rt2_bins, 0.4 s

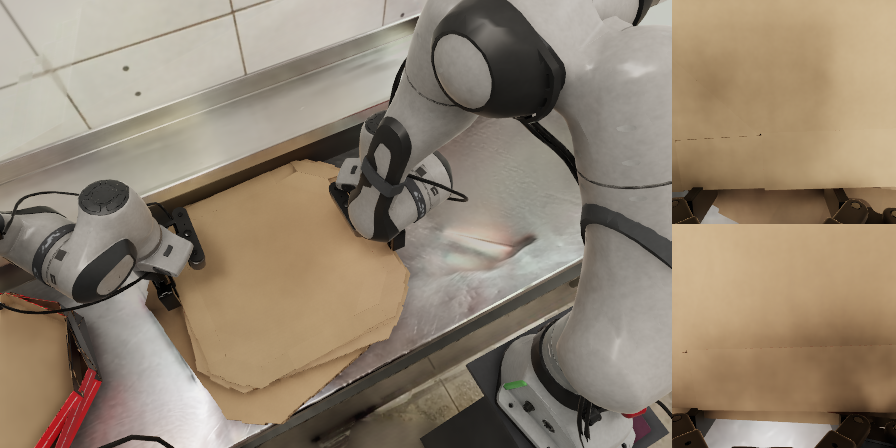R 408 -243 9, -8 -2 -100, 100 -2 -8, 88. L 496 207 24, 0 1 -100, -100 2 0, 87. Camera 6 75 988, 42 -22 -88, -45 -89 0

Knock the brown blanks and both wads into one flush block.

0 122 114 140 132 114 120 0 125 143 139 126 128 135 2
